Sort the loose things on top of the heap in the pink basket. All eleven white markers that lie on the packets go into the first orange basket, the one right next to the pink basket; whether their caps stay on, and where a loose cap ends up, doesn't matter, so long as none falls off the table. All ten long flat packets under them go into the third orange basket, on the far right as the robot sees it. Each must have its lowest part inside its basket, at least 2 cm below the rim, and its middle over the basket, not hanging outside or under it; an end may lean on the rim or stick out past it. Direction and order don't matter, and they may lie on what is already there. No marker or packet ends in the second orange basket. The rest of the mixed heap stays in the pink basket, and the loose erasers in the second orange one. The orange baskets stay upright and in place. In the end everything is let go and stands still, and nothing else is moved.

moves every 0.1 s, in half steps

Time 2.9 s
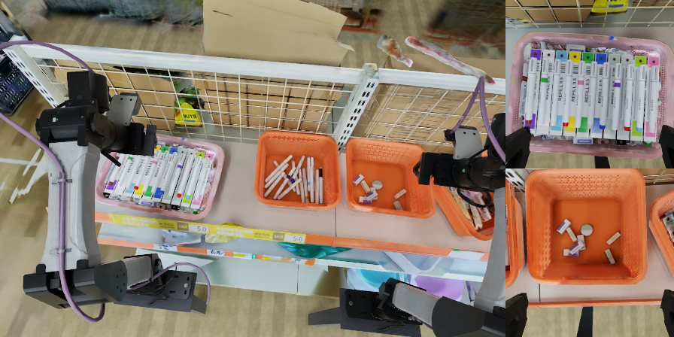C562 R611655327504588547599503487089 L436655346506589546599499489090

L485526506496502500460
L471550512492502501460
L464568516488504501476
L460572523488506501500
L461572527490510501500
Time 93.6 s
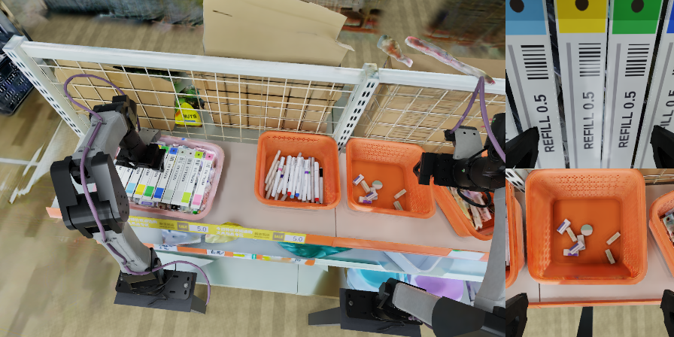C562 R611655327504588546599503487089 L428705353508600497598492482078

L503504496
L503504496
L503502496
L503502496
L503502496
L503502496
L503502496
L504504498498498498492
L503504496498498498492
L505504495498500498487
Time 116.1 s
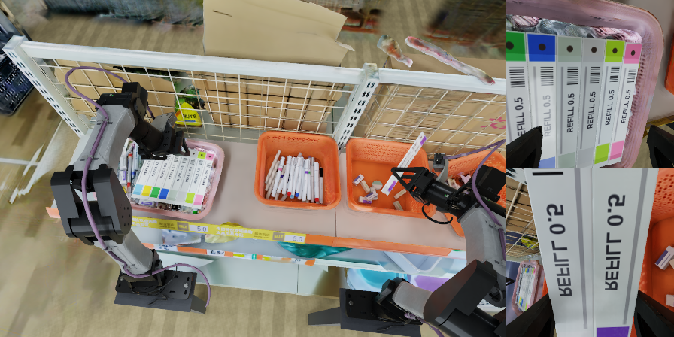C562 R602679339445543572563578501051 L450690355537593505593463492073

R561510491483502480500 L394516475490512554500
R561516487476500481500 L395514479490512554500
R558520481472500481500 L393514481490510554500
R556524479468500482500 L395518483491510556500
R556524477468502482500 L395520485493510555500
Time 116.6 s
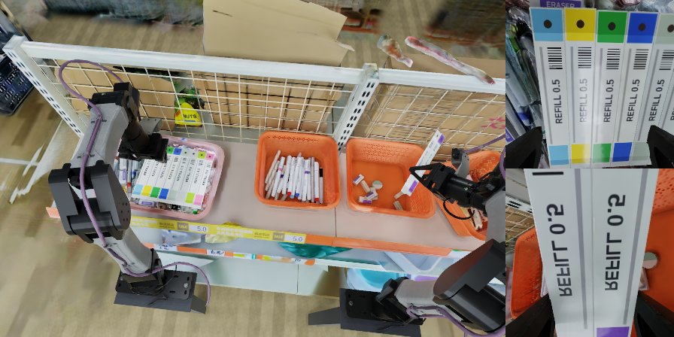C562 R616680339455560566574566490051 L432694354506600502599494486073

R556524477468502484500 L412536487495508541500
R557524475466502484500 L426552485495504525500
R560524477466502484500 L450544488495502513500
R560524477466502484500 L471528493497500508500
R557524475466504484500 L488514497
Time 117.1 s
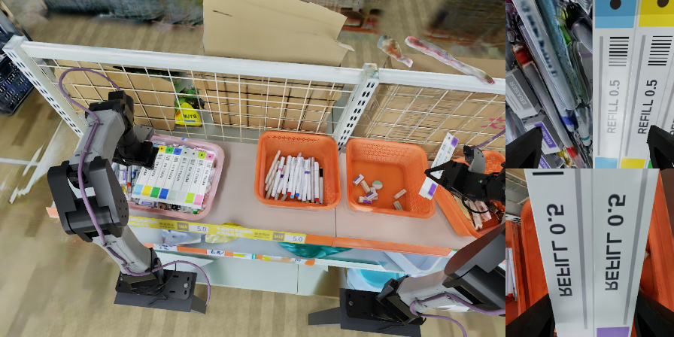C562 R629683338467577555583552478051 L422701354493600501598507483073

R557524475466504484500 L495510493
R559522475466504484500 L496512486
R562522476466504484500 L498516484
R564524476466506484500 L498520484494498501500
R561524474464506484500 L498524484494498501500
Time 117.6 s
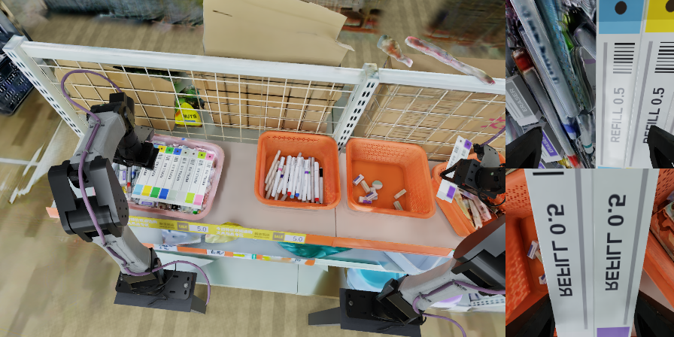C562 R642686337481589541588534468051 L422703354493600501598507483073

R561524472464506486500 L498520486
R563522472464506486500 L498516486
R563524472466506486500 L498508486
R561524470466506484500 L498506486
R559526471466506486500 L498504484
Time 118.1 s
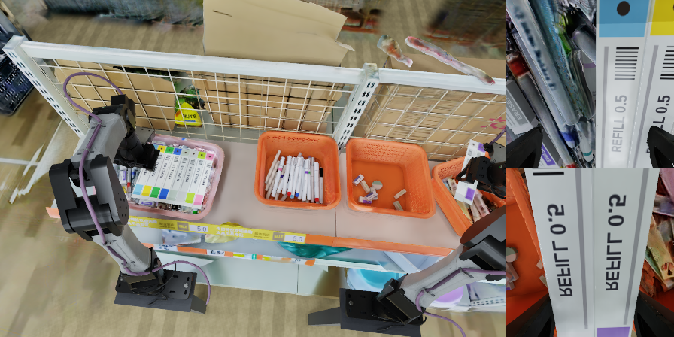C562 R655688336496597526591514461051 L422705354493600501598507483073

R561524470466506486500 L498504484494498501500
R561526470471504489500 L498506484494498501492
R561530470473504491500 L498506486496498500492
R559532471479504496500 L498506486496498500486
R557534473484502500500 L497504488496498500490
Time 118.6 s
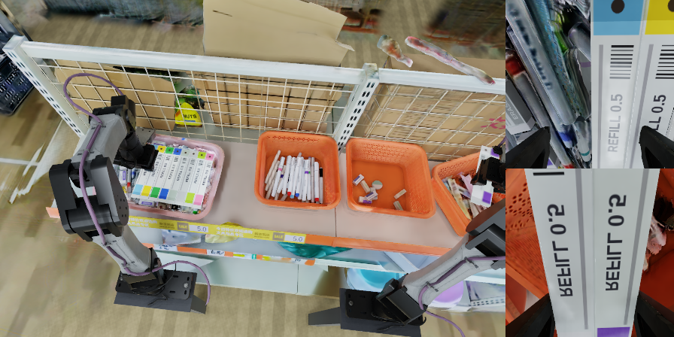C562 R668692335506599513591500457051 L422705354494600501598506483060

R553538473489502505500 L495504491496500502486
R549542476491500507500 L495504491496500502491
R540552479491500509500 L493504493496498502486
R532558482489498509500 L493504493496498502490
R521574487487498512500 L493504495496498502486
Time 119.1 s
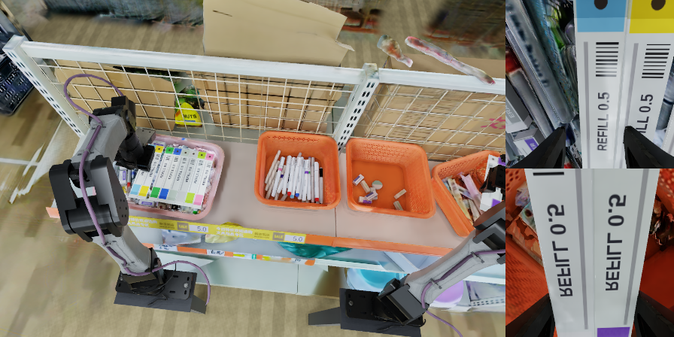C562 R677700332505600508590499457051 L422705353494600501598506483038

R511586489485498512500 L493504495498500502491
R505590489485500512500 L494506497498500502486
R499586488485500512500 L494506497498500502491
R494568487487502510500 L496506498498498502495
R490558485489502509500 L494504499
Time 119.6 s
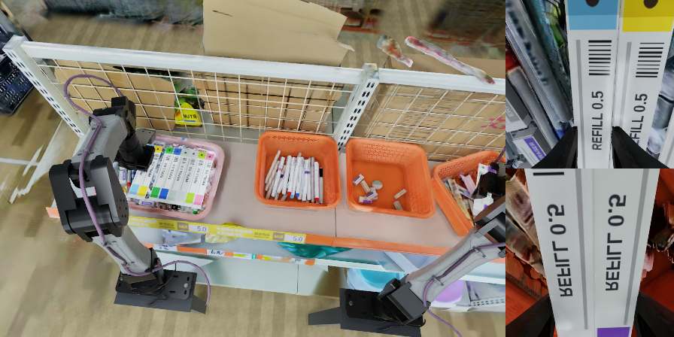C562 R680712332503600503591498458051 L422705353494600500598506483023

R490550485493502509500 L494504499
R490548487493502509500 L496494498
R488546487493502509500 L498486498
R488544485493502509500 L498480500
R486540486493502511500 L500474500
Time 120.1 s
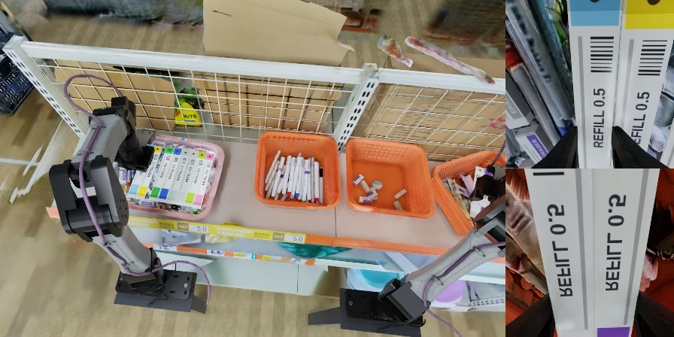C562 R681716332504600502590497458051 L421705352492600499598508483023

R486536486493502511500 L502474502
R486536486495502511500 L509472511503500492500
R484540486495502511500 L512472517504500483500
R484544484493502511500 L516472518505500477500
R484538486493502511500 L518476518505500477500
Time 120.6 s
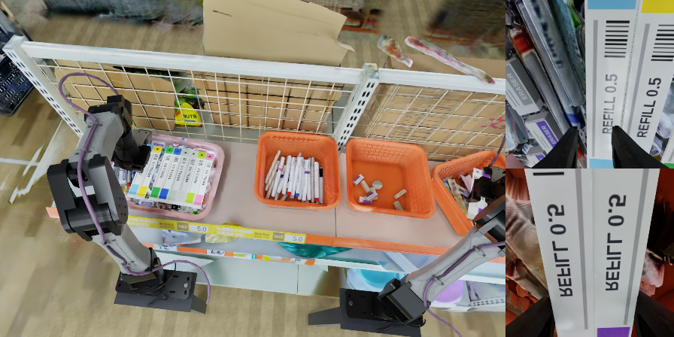C562 R681719332504600502590497458051 L420703351493600496599506485023

R486534486493502511500 L522480515506502481500
R484530486493502511500 L524480517506504485500
R484528484493502511500 L522480517506504487500
R484526484493502511500 L520480518507502489500
R482526484493502511500 L519482520507502489500
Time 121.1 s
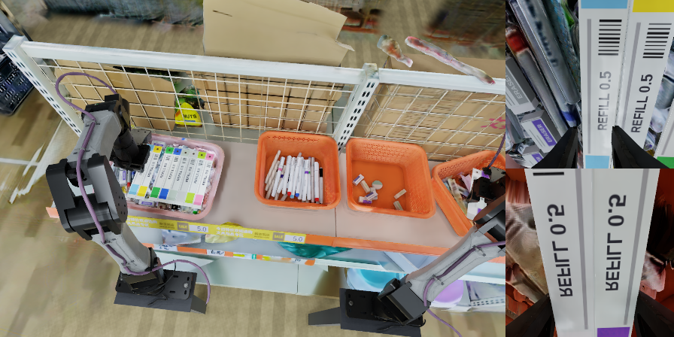C562 R681720332504600502591497458051 L421702351497600496599502484023

R484524484493502511500 L516484516507502491500
R486516488495502509500 L513492510503502494500
R491506493 L510498503
R496498497 L504498502
R498498498
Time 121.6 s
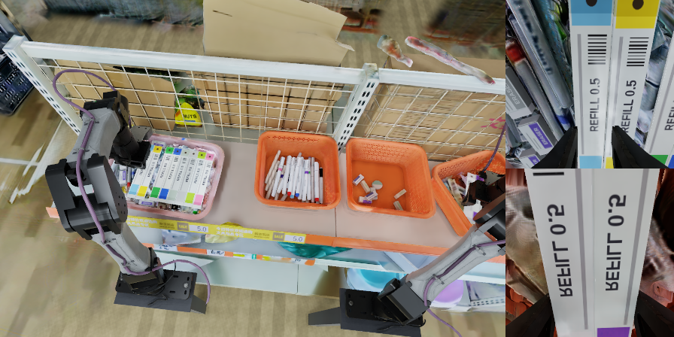C562 R679723331500600499591500458051 L422701353501600497599499484023

hold
hold
hold
hold
R500498502502500500517 L502506500500500502540
R500498502502500500517 L506510497500502502540
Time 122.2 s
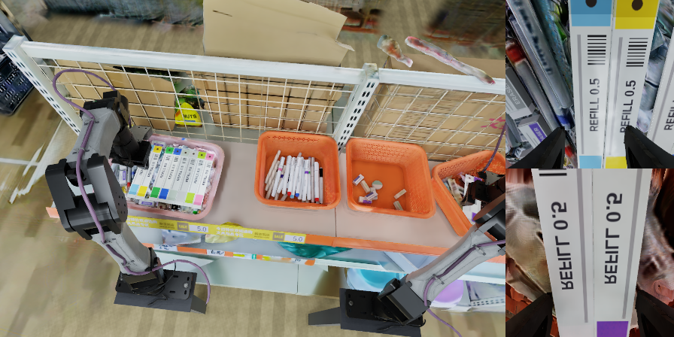C562 R679723330500600499590500457061 L422701353501600497599499484052

R500498500502500500512 L504510498500500500533
L502510498500500500512
R502468502504500498500 L500520496500500502507
R504440503507500495500 L502530498
R504412503509500495500 L500536496
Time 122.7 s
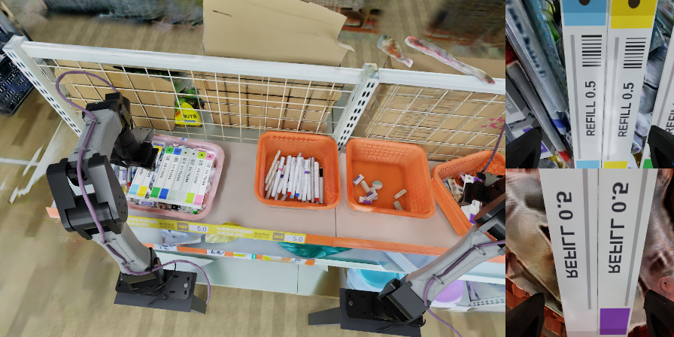C562 R677723330498600498590501457067 L423703352501600497599499483074

R509386507513500492500 L498534500
R511372509517500488500 L498528502
R507372507515498490500 L498524502
R498382502513498492500 L498516500
R498390502511498495500 L498514498
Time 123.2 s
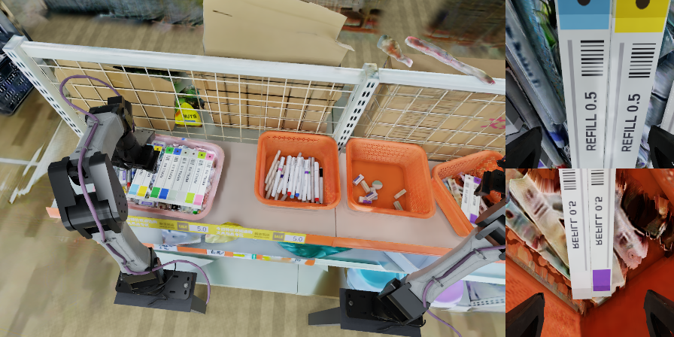C562 R679704331502600505590500456067 L423706353501600498599499483074

R496418498509498495500 L498512498
R496440497506498497500 L500512496
R496462497 L500512496
R498468500503496496500 L500510496
R502472502505496495500 L500506496
